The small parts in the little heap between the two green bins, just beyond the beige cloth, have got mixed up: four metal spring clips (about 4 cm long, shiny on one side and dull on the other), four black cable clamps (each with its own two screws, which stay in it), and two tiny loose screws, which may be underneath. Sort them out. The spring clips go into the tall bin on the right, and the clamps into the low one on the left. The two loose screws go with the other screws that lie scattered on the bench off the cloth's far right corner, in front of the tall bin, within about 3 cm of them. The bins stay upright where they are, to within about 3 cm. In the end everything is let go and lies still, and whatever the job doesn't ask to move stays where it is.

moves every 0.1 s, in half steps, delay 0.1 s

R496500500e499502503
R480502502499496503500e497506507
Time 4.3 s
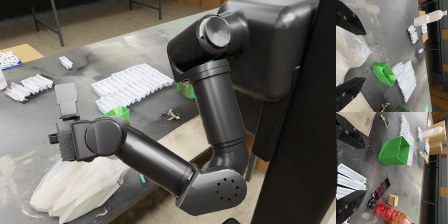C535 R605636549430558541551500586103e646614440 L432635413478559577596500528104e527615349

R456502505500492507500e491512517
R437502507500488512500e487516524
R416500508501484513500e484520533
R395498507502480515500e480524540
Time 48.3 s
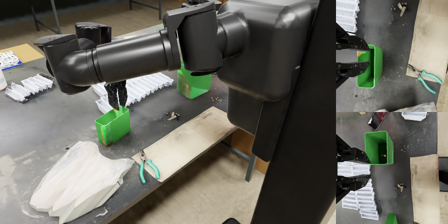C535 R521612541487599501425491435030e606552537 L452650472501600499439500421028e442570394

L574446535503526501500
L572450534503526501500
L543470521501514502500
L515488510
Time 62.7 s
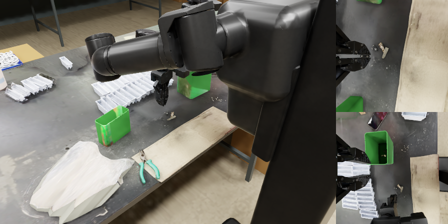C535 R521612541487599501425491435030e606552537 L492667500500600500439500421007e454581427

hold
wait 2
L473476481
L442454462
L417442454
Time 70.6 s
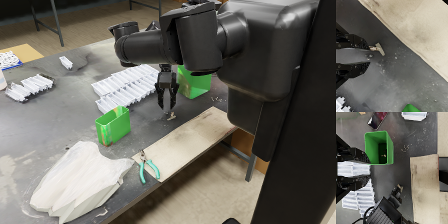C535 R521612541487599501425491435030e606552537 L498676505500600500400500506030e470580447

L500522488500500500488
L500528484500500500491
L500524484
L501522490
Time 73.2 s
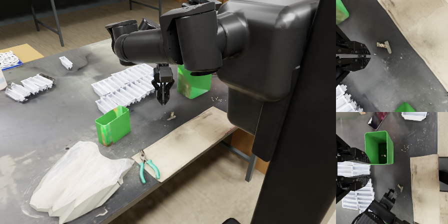C535 R521612541487599501425491435030e606552537 L494671509500600500401500486007e468578445

L426450442500466500493
L425446440500466500493
L425444440500464500493
L425444440500464500493
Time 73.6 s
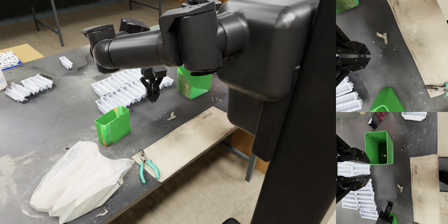C535 R521612541487599501425491435030e606552537 L481661498500600500407500463007e454576430

L424442438501464502493
L424442438501464502493
L425442440500466500493
L425442440501464502493
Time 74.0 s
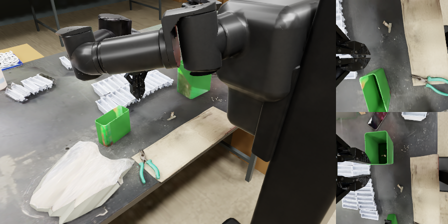C535 R521612541487599501425491435030e606552537 L467649486501600500420500441007e445571411

L429444444501466502493
L435448446500470500493
L457482467501482502493
L479512485501494502493
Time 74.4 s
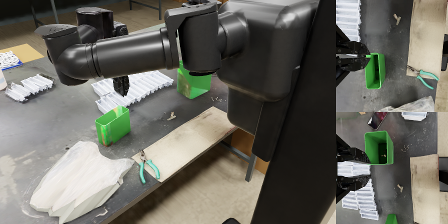C535 R521612541487599501425491435030e606552537 L454640475500600500435500424007e442567397

L497528490
L496530489
L496530489
L493530488
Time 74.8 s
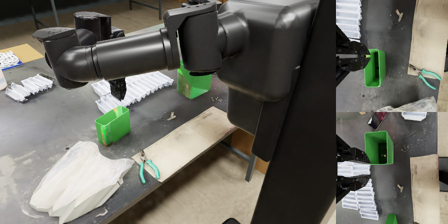C535 R521612541487599501425491435030e606552537 L452644473500600501436500423007e442567394

L493530488
L494530490
L497522490
L497522490
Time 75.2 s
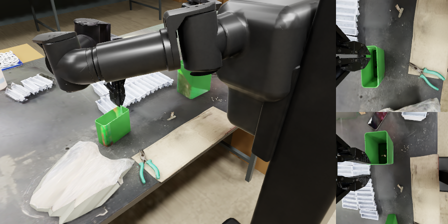C535 R521612541487599501425491435030e606552537 L451649472500600501436500423007e442569393

L495526491
L494530490
L496530489
L496530489
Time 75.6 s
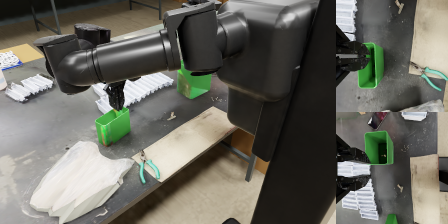C535 R521612541487599501425491435030e606552537 L450654471500600501436500423007e442570393

L495530487
L493530488
L495530487
L497520490
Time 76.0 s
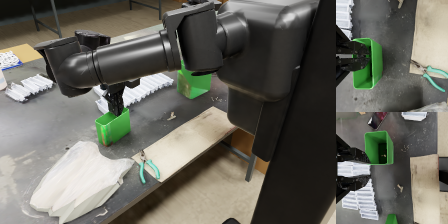C535 R521612541487599501425491435030e606552537 L448660469500600501436500423007e443572392

L497520490
L495526491
L496530489
L496530489
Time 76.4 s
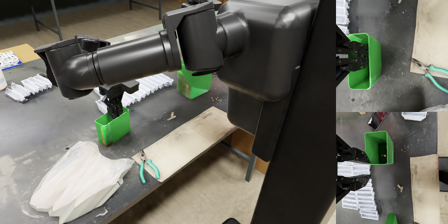C535 R521612541487599501425491435030e606552537 L447665468500600501436500423007e443573392

L497530490
L497530490
L497530490
L496530489
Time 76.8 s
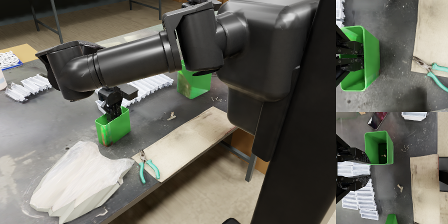C535 R521612541487599501425491435030e606552537 L446670466500600501436500423007e443575392

L499522491
L499522491
L496526493
L498520492
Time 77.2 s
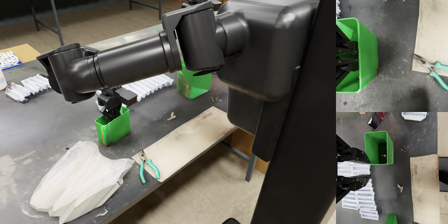C535 R521612541487599501425491435030e606552537 L445675465500600501436500423007e444576392

L501508495498500501514
L502500499500500500512
L502498499500500500510
L501496497
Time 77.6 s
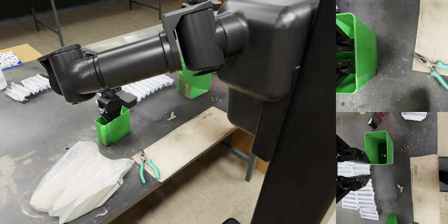C535 R521612541487599501425491435030e606552537 L445677464500600500436500423016e444576392

L504462507
L509428518
L508408530
L510404529
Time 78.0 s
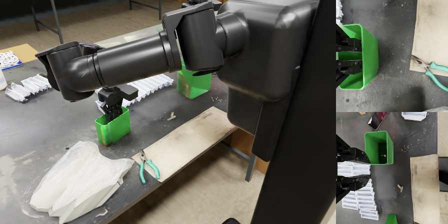C535 R521612541487599501425491435030e606552537 L447668466500600499436500423018e443574392

L509402527503502501540
L508402525503502501540
L506406522501500502540
L506408522501500502540
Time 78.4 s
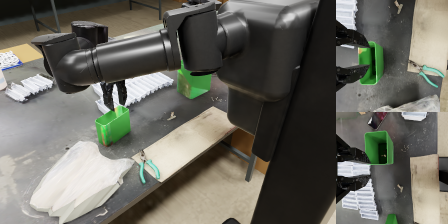C535 R521612541487599501425491435030e606552537 L450649470501600499436500423051e442568392

L502446515503502501540
L500480507503502501534
L500498500500500500521
L500500500500500500510
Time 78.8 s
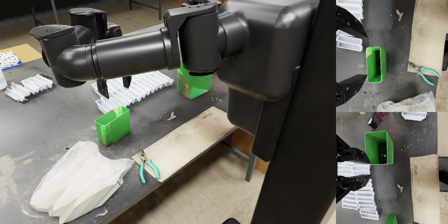C535 R521612541487599501425491435030e606552537 L450639472500600500435500424097e441565393

hold
hold
hold
R497504499e497502499
R492514495499506498500e493506500
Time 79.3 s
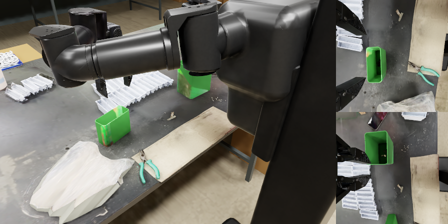C535 R521612541487599501425491435030e606553537 L450639472500600500436500424103e441565393

R486530488495512496500e488512500
R482546478494514494500e481520500
R479560473495518491500e478526499
R476572468495520491500e476532498
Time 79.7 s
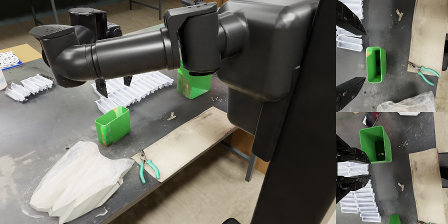C535 R518618539490599500418492443030e603555537 L450639472500600500435500424103e441565393

R473582463495524491500e475538497
R474588457493526492500e474544495
R476592452493526492500e472546491
R476596449495528491500e471550490
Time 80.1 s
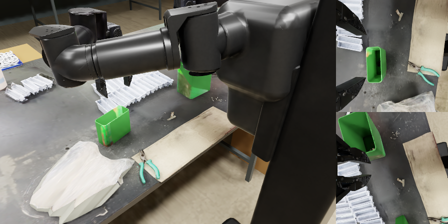C535 R512634532494600498409494460030e598563536 L450639472500600500435500424103e441565393

R479596445498530492500e468552486
R483594440499530494500e472552484
R487590440499528494500e473552481
R490584441497526495500e474552480
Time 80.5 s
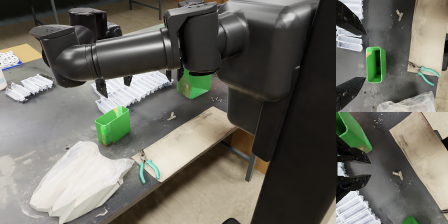C535 R507652523498600499402498482030e592572534 L450639472500600500435500424103e441565393

R493578441498526497500e478552478
R497570444501526497500e479550477
R501562443501522497500e482544478
R503554450499520498500e485540479
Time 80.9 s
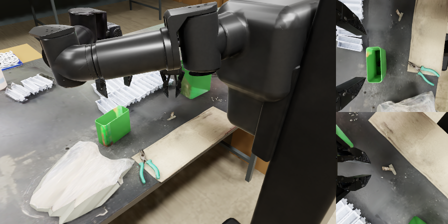C535 R505667513500600499400500503030e587582530 L450639472500600500435500424103e441565393

R504544456500518500500e489534481
R505534465500514500500e490528483
R505524469499508498500e492520486
R503514482e495512491
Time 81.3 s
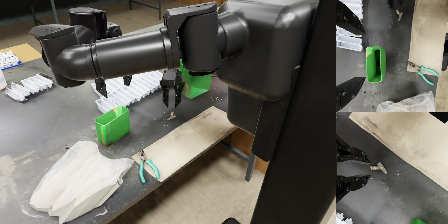C535 R505674506500600500401500515030e585588526 L450639472500600500435500424103e441565393

R501506490e498506497
R502504496
hold
hold
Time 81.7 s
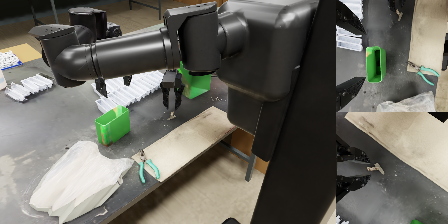C535 R505676504500600500401500516030e584589525 L450639472500600500435500424103e441565393

hold
R500512496500502500480
R498524492500502500480
R499526491500500500485
R501524495500500500494
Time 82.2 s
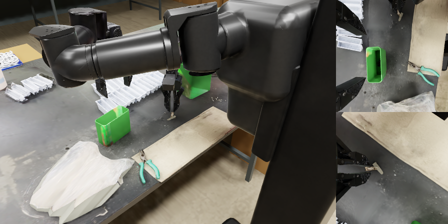C535 R505678504500600500401500516014e584590524 L450639472500600500435500424103e441565393

R501522497
R502514499501500497489
R502506499502500499489
R500502500500500500495
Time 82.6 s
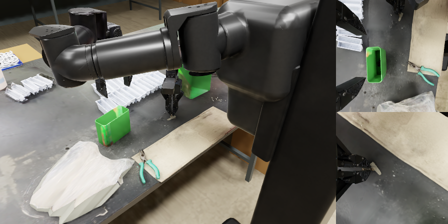C535 R505682503500600500401500517004e583592523 L450639472500600500435500424103e441565393

hold
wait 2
R513476506
R524450509
R547434523
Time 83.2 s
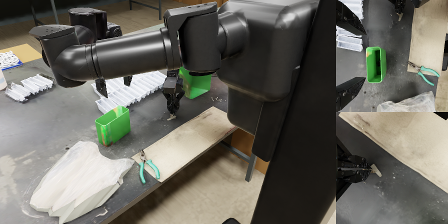C535 R507679503501600500401501517002e586591525 L450639472500600500435500424103e441565393

R569432533
R583436541
R582434540
R583434537
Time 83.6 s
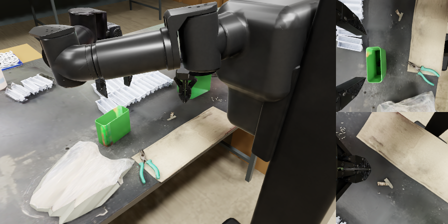C535 R522667509501600500401501517002e601584531 L450639472500600500435500424103e441565393

R583434537
R584434539
R582434540
R579436539
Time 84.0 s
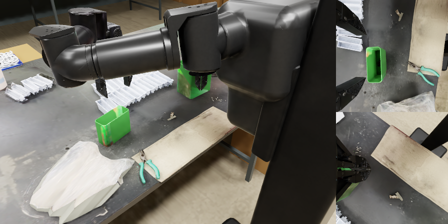C535 R539654517501600499401501516002e621575533 L450639472500600500435500424103e441565393

R575440537
R542464524
R511486510
R497496499
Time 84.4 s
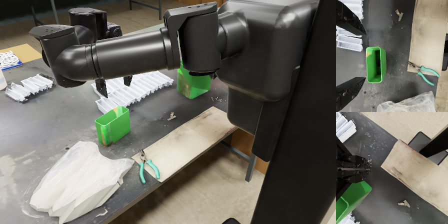C535 R551646522500600500401501517002e635567530 L450639472500600500435500424103e441565393

R497496499
R498496501
R498496501
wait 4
R503512512e503502498
R509542546e510506494
